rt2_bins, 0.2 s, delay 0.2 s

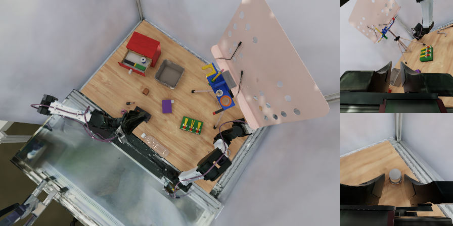R 539 -460 40, 84 -47 -26, -49 -87 -1, 58. L 179 56 282, 61 -76 22, -41 -54 -74, 25. Camera 170 -107 1087, 13 8 -99, 60 -80 1

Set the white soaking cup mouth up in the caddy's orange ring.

0 128 128 128 128 128 128 92 128 128 128 128 128 128 184
